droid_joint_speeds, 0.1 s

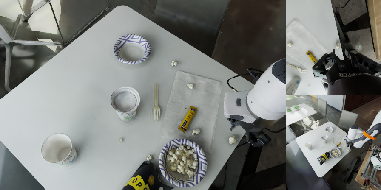R joints 26 5 -15 -160 5 159 -59, 349 60 78, -10 -3 -99, -90 43 7, 47. Camera 503 401 765, 23 -39 -89, -86 -51 1

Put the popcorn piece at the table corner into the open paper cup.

[-0.11, 0.39, 0.20, 0.06, 0.38, 0.32, -0.28, 0.46]
